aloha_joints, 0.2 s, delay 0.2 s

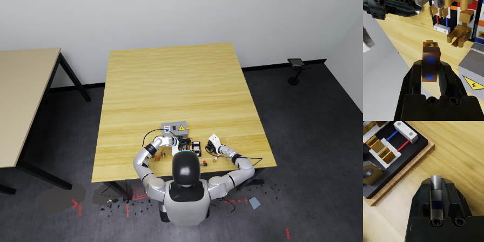R joints -62 -75 81 5 74 4 17, 327 -156 18, 52 54 -66, 70 -71 -3, 12. L joints -75 46 -48 5 42 -41 -37, 321 -25 119, 33 -70 -64, 27 72 -64, 19. Camera -199 20 1181, 53 -1 -85, -3 -100 -1
[-1.312, 0.801, -0.846, 0.086, 0.736, -0.724, -0.647, 0.24, -1.086, -1.300, 1.405, 0.085, 1.290, 0.062, 0.292, 0.15]

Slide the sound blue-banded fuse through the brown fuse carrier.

[-1.312, 0.801, -0.846, 0.086, 0.736, -0.724, -0.647, 0.08, -1.086, -1.306, 1.402, 0.084, 1.285, 0.029, 0.286, 0.00]
